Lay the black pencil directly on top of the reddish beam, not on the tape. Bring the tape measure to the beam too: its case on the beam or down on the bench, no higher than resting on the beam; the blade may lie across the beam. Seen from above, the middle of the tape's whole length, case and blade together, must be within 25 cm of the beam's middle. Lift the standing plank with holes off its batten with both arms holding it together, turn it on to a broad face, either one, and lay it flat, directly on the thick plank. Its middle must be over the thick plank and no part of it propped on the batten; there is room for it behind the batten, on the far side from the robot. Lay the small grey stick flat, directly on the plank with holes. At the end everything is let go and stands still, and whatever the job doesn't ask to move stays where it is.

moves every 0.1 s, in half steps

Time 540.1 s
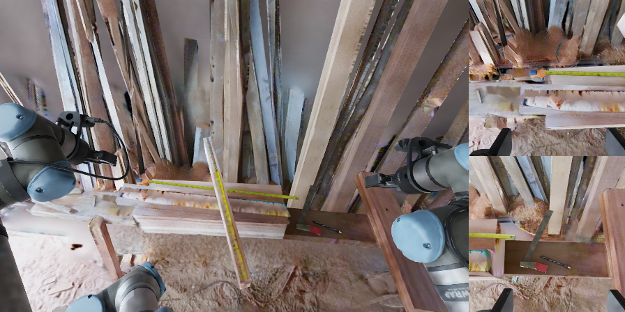C546 R617641355503588548600500494088 L402642373505588548600499492088

R500518506498512502500 L496512510498502494500
R503534514496524506500 L491526520495504486500
R503568526493548512500 L480554545489506472500
R506588536491564516500 L473572559484508463500
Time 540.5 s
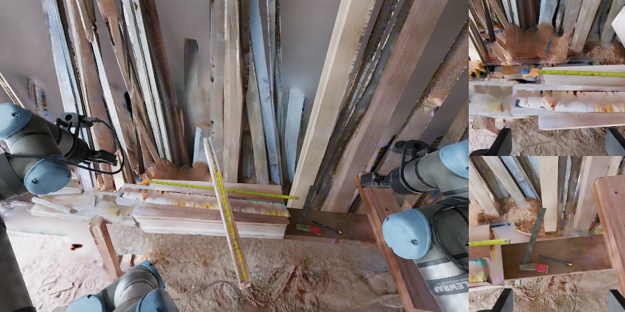C546 R617648358507589544597505475088 L401648378516588544599488489088

R506606540489576519500 L465592578480510453500
R506608542489578519500 L464600582478512449500
R506610542489578519500 L462606588476512447500
R506612542489580519500 L462606588478514445500
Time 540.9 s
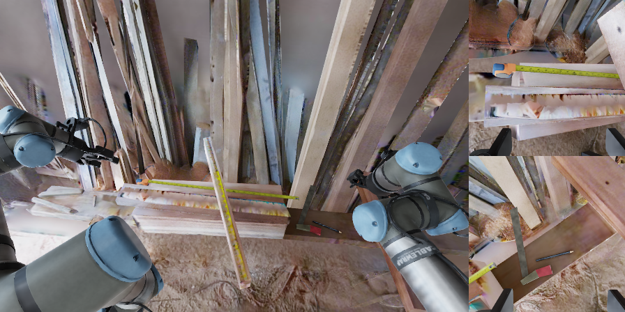C546 R618665364515593534576511437088 L395664391542585531591460487088

R506612542489580519500 L460604588478514445500
R506610542489580519500 L460604588478512445500
R506610542489578519500 L460604588476512447500
R506610540489578521500 L462606588478512445500
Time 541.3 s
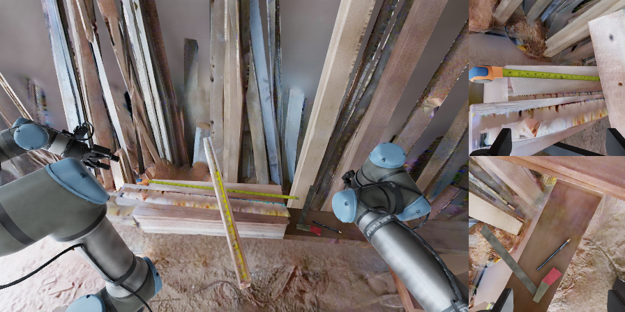C546 R620687373517597517529512405088 L387685408574566513567427489088

R504610538489580521500 L464610584478514445500
R504608538489580521500 L467616578477514443500
R504610534489580519500 L475624567475514443500
R505612532489578519500 L481628559475514443500
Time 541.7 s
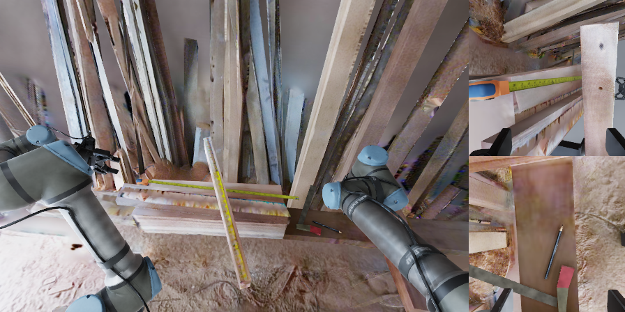C546 R620707379509599504479506402088 L382705422593536498536407497088

R503606524493558514488 L490636544478512451500
R503598522494538510488 L496640536482510455500
R503594514498516504471 L503634522484508463500
R505594512498508502482 L507624514486508465500
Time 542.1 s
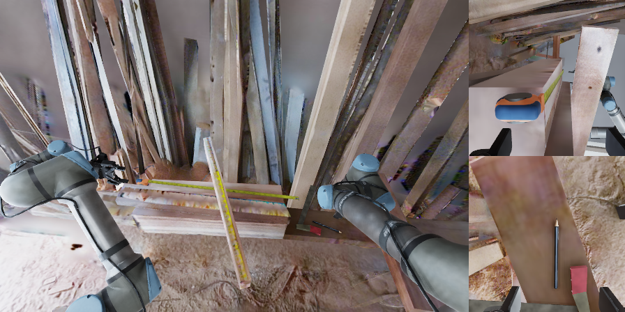C546 R621723383504600499457501410076 L381727427599512491512401506088

R504594506500500500465 L508592504489506474500
R504594506500500500480 L508568500491506480500
R504582502500500500472 L504532500496502492500
R504568500500500500486 L502516500
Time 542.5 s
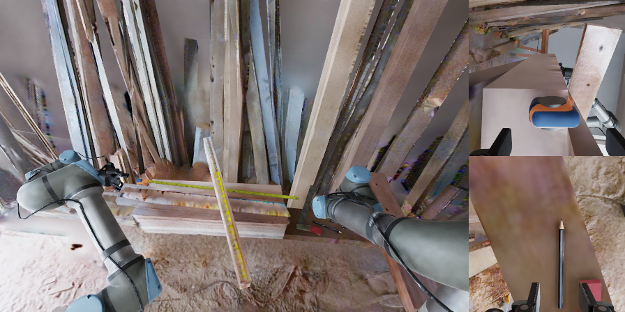C546 R622740384504600500456501410036 L382740428599498487499401512088

R502536498498500500490
R500518498
hold
hold
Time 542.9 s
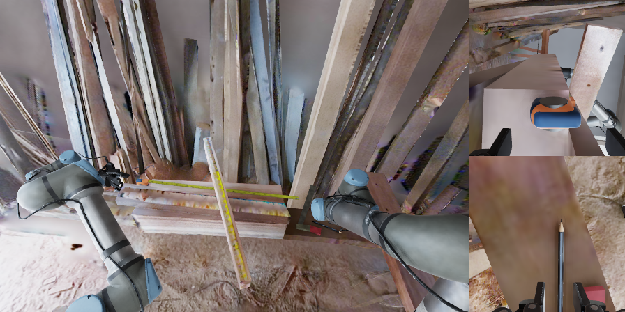C546 R622744383504600499456501410030 L382740428599498487500401511088

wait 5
R500518498 L518502497
R500536496 L536502492
R500558492 L550502490500500498495
R500562490 L550500492502500498495
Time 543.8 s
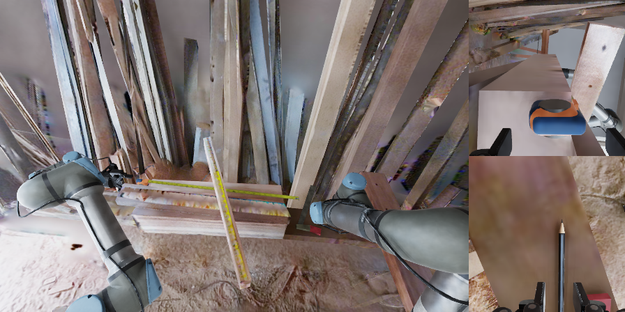C546 R622750383504600499456501410030 L388741427599498487499401511085

R500552492 L548500494502500500494
R500538494 L546500494
R500528496 L544500494
R500528496 L540500496
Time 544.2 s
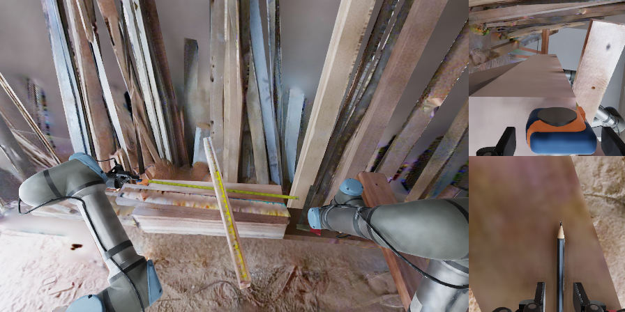C546 R622757382504600499456501410030 L394741426599498488499401511081

R500518498500500500489 L526498499500502500460
R500508498500500500489 L512498499500502500460
R500500498500500500480 L502500500500502500460
R500500498500500500491 L502502500500500498460
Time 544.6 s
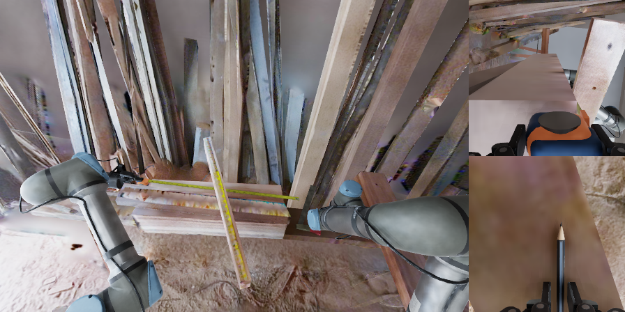C546 R622759382504600499456501410019 L397740425599498487500401511064

R500498498500500500481 L502502500500500500460
R500498498500500500490 L502502500500500500460
R500482498500500500490 L503498512
R500468500500500500493 L503490524
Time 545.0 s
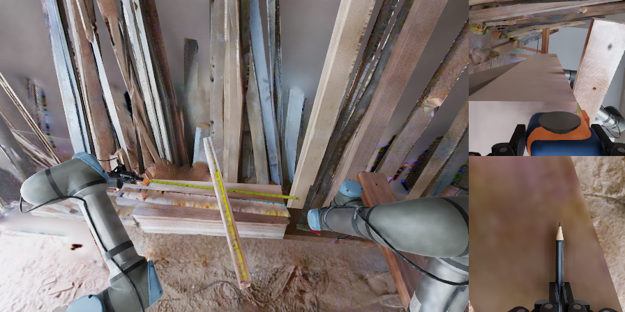C546 R622758382504600499456501410007 L398741426599498487500401511064

R500442500500500500493 L505488532
R500428502502500500493 L505492530
R500432502 L505496520
R500446502 L502500508
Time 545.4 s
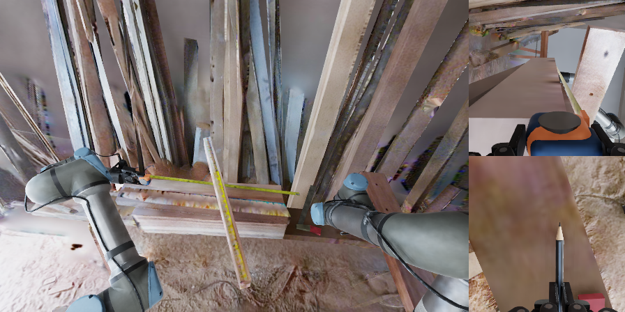C546 R622746382504600499456501410007 L398738431599498487500401510064

R500472502
R500486502
hold
hold
R514488495
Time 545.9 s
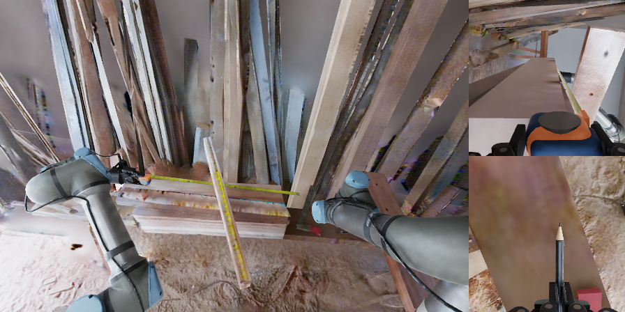C546 R622744382504600500456501410007 L398739431599498487500401510064

R529476487500504500493
R561450473500506502493
R581434464500510504493
R606428453500510506493
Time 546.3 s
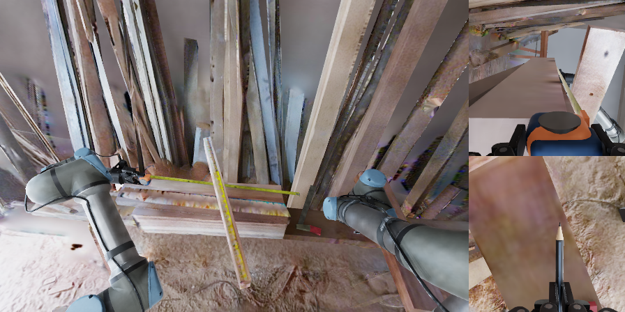C546 R633735377503600499452501412007 L398739431599498487500401510064

R614436449500512504493
R626454444500512504493 L503500522500492500490
R630468444500512504493 L506500544500486500490
R633486440500512506493 L509498570500478500490
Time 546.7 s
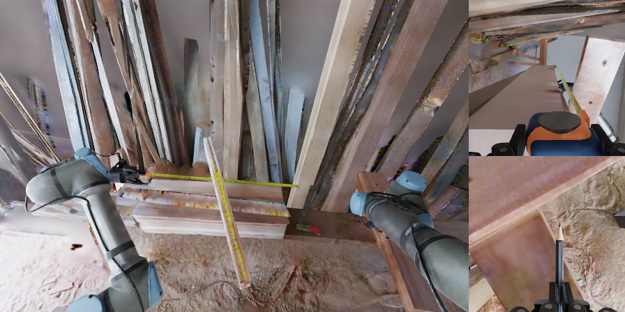C546 R652728368500600499447499415007 L399739434600498491499401511064

R635496440500512506493 L512498580500476500490
R633504440500512506493 L512498586500474500490
R635506440500512504493 L512500586500474500490
R624510444500510504493 L512496582500474500490
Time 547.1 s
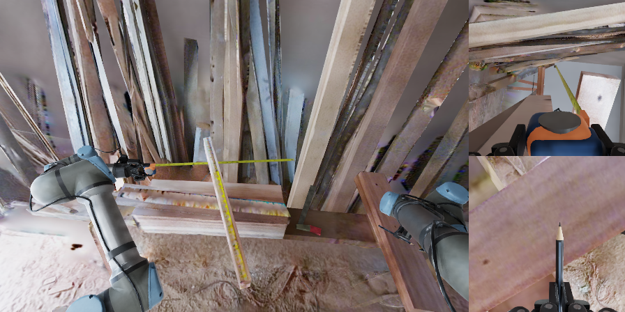C546 R680727356497600500440498420007 L401739451600498509497401510064

R616516447498510504493 L512492580500472500490
R571542467498506504493 L509470564500478500490
R535566482 L506448550500486500490
R502566496 L503402524
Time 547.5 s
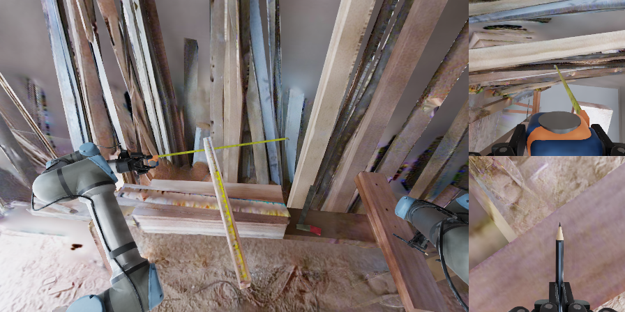C546 R692735351495600500437497422007 L402734461598498521495401511064

R500550496 L501372512
R498532498 L500346502
R498530498 L500342502
R498516498500500500514 L500338500
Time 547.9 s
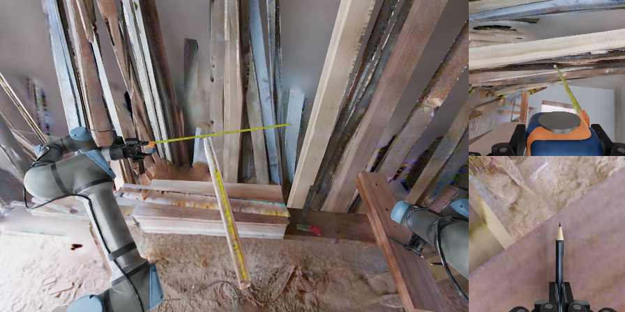C546 R692741351495600500437497422007 L402708462598498522495401511064

R498508498500500500510 L502340500
R498502500500500500519 L504340500
R498500500500500500511 L504340500
R498500500500500500508 L504396500
